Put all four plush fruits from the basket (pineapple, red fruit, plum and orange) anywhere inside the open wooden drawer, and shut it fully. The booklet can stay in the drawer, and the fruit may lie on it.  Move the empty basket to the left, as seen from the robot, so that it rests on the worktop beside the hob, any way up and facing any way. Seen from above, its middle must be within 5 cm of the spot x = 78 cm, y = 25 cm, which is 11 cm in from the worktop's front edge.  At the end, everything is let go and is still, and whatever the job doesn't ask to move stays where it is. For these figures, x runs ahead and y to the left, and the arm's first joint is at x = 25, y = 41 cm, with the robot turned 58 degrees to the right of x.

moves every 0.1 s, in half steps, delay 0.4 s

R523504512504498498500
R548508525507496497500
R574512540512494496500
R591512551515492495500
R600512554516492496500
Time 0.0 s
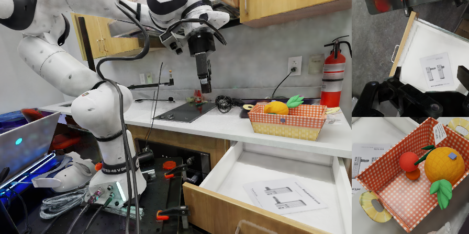C516 R520525379501598481525518595088e399452399

R603512554516492496500
R605512555518492494500
R605512555518492494500
R604510556518492494500
R604510556518492494500
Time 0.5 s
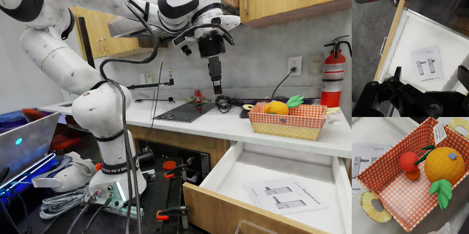C516 R532527385505599487522512597088e408448396

R605510555518490494500
R605510555518488494500
R605510555518488494500
R605510555518488494500
R606510553518490494500
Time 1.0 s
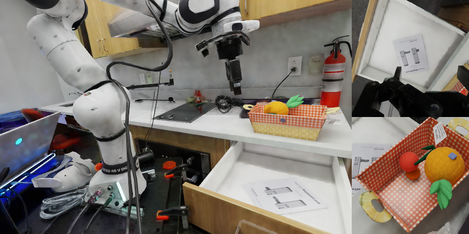C516 R546530393509599495519503598088e422443394

R606510553518490494500
R606512553518490494500
R606512553518488494500
R606512553519488493500
R606510553519488493500
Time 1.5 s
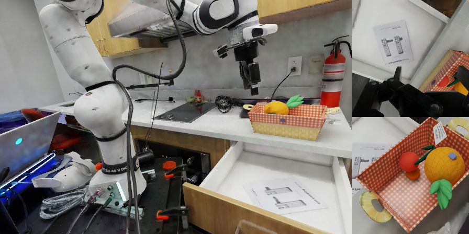C516 R564533403513599505514493599088e439441392

R606510553517488492500
R608510554517490492500
R608510554517490492500
R609510555517490492500
R609510555517488492500
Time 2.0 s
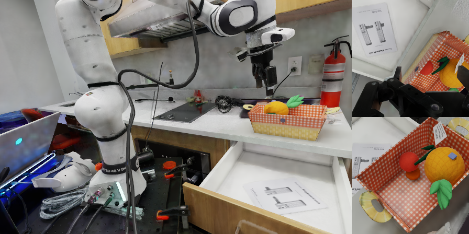C516 R581536412515598515509484598088e454442392

R604510552516490493500
R583506541513492494500
R574504536513492494500
R565502532511492493500
R558500531511492493500
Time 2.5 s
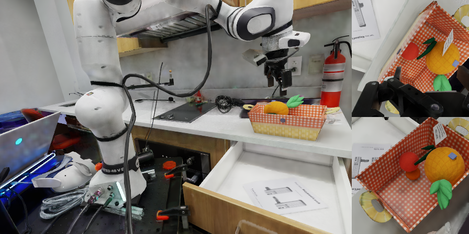C516 R597538420518595524503475597088e469446392

R553498528509494494500
R545498525509494494500
R540498522508496495500
R537498520508496495500
R533498518508496495500
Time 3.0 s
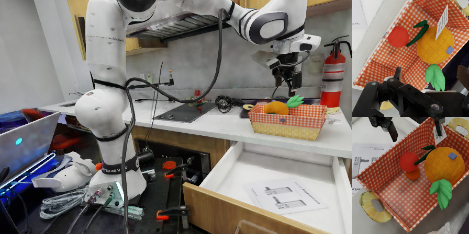C516 R607540426519594530500470595088e479450392

R532498517508496495500
R530496516508496495500
R525496513505496496500
R520494510505496496500
R515494509505496496500
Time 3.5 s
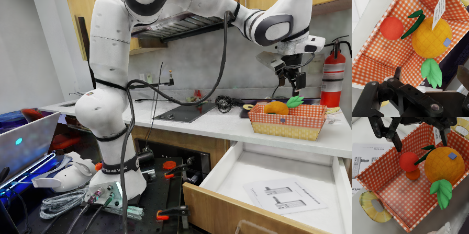C516 R612541428520593532498467595088e483453392

R512494507504496498500
R510494506
R510494506
R509496505
R505498503
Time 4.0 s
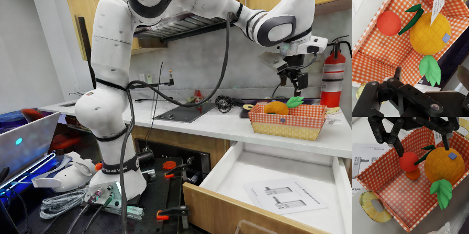C516 R614541429520592533498466594088e485454392

hold
hold
hold
R497500498
R496500500
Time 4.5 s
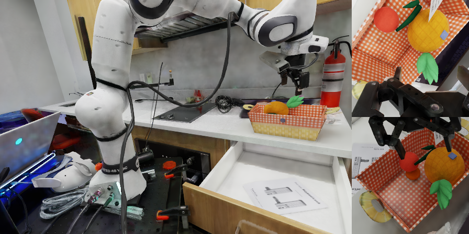C516 R616540430521591535496465594088e486455392

R496500500
R496500500
R496500500
R496500500
R516514512
R537528525500502500500
R551548536
R558560540
R557562537498506499500
R555554533497508498500
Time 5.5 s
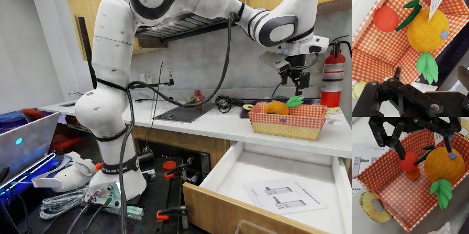C516 R616541431520591535496465593088e487455392

R550542526496508495500
R541524518496508495500
R533520511494508494500
R528518508493508496500
R524520507493506496500
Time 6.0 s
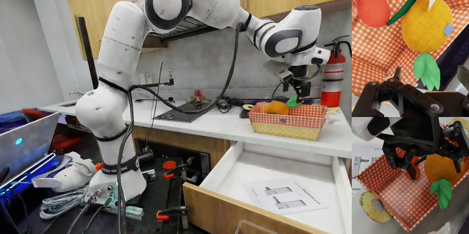C516 R622550437518591538495463593088e495462393

R522520506493506496500
R522522506493506496500
R522522506493506496500
R520518505493506496500
R518516504493506496500
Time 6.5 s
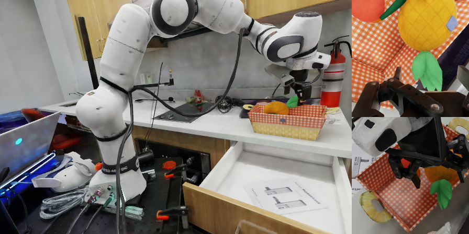C516 R624553439518591538495462592088e498465394

R518514504493506496500
R518510501493508496500
R518508501494508494500
R516506500494506494460
R515504502493506496460
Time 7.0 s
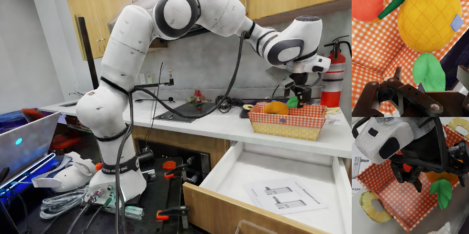C516 R625557440518591538495462592088e499466395

R513504501493506496460
R513504501493506496460
R511506502493506496460
R509506501495504497460
R504504498497502498460
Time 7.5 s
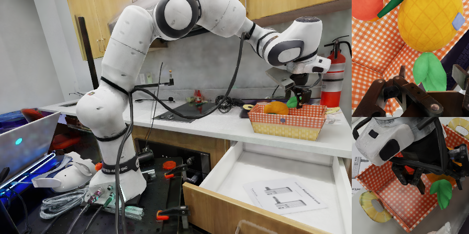C516 R626557440518591538496462592072e500467395

R501502494498502499463
R500500493500500500472
R499498495500500500481
R497498498500500500485
R497498501500500500486
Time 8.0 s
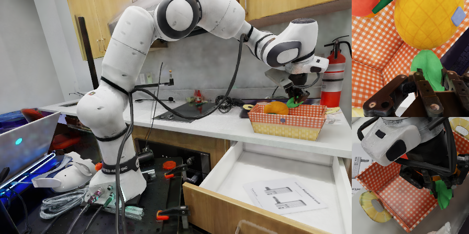C516 R627558441521591535497465594028e500467396

R497498501500500500486
R497498501
hold
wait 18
R500472500
R500444500
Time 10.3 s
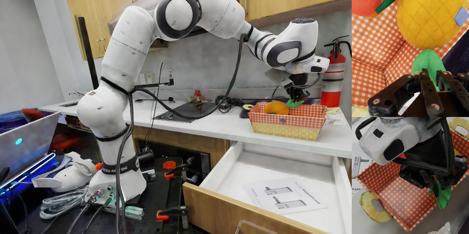C516 R627558440521591534497465594014e500467396

R485404491
R468374480
R444388466499496506490
R424416451495494509490
R412448444494492510490
R428478456495492509490
R425496454492486509490
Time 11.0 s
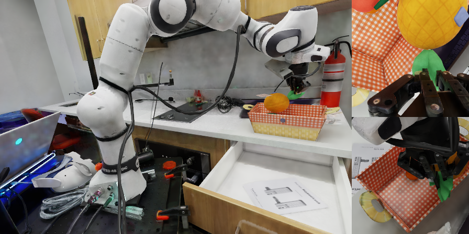C516 R627545439524591534497465594013e496463395

R420504451489482510490
R411508443487480511490
R427504451489482507490
R425500447486482508490
R419500444483480508490
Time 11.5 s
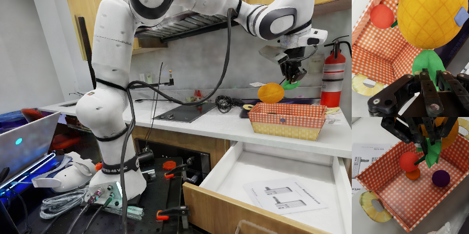C516 R615535431520593532497468595013e485454393

R411500439482478510490
R428500449486482508490
R426498448486482508490
R422498443484480507490
R414500438483478508490
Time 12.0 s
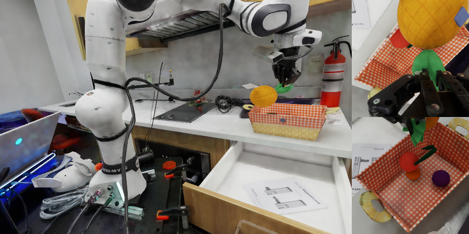C516 R603536423513595528492473596013e477449392

R431498448486480508490
R427500446486480508490
R425502443484480507490
R416504437483478508490
R433502448486482508490
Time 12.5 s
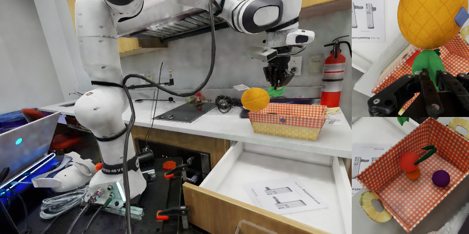C516 R590537415507597522486479597013e468446391

R433510448486482508490
R433520448484480507490
R426532441483478508490
R442524453486480508490
R452536456486480508490
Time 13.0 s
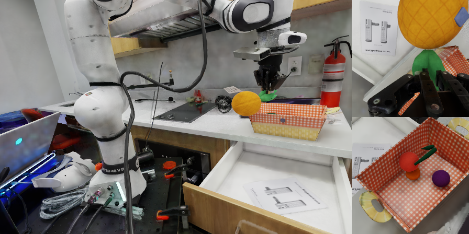C516 R578538406502599516480485597013e460443390

R459548459484480507490
R459564459482478506490
R474552466486482503490
R487560471486482503490
R498568476486480503490
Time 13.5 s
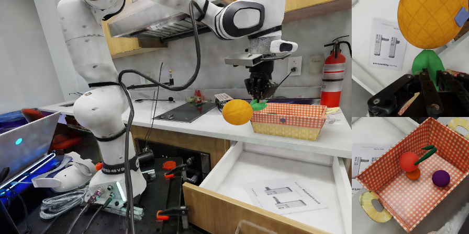C516 R566545399496600509474490596013e454442390

R504582479485478502490
R511568486487482502490
R517576492492484502490
R521580496496488500490
R525590497496490500490
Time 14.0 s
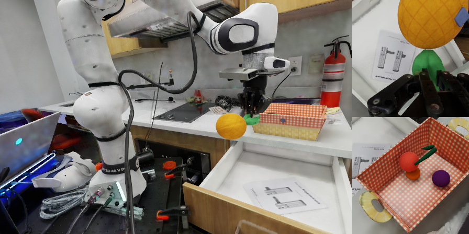C516 R559557395491600501468496595014e455442390

R523572497496490500490
R523578497496492500490
R525580497497494498490
R525592497497494498490
R524574496497496498490
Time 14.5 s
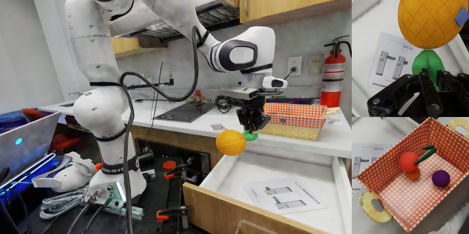C516 R558570394490599498464498593014e461443390

R524580496
R525584494
R525590494
R525578494
R524572496
